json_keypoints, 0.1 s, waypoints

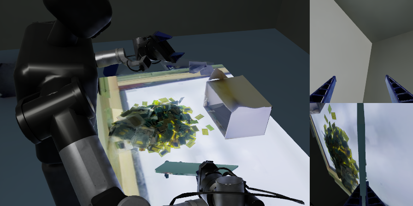R 374 -200 112, 15 79 -59, -22 -55 -80, 7. L 390 129 432, 24 -87 44, 56 -25 -79, 75. Camera 72 -758 895, 20 77 -61, 97 -26 0
{"right": {"points": [356.3, -295.6, 183.1, 377.2, -193.0, 123.0, 371.2, -207.8, 101.6]}, "left": {"points": [361.1, 233.3, 379.4, 416.4, 117.8, 394.8, 363.2, 141.1, 469.6]}}

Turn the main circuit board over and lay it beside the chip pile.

{"right": {"points": [356.9, -295.2, 182.0, 377.3, -194.5, 119.2, 372.8, -205.6, 103.2]}, "left": {"points": [361.1, 233.8, 380.5, 416.8, 118.2, 394.3, 363.1, 140.6, 469.8]}}
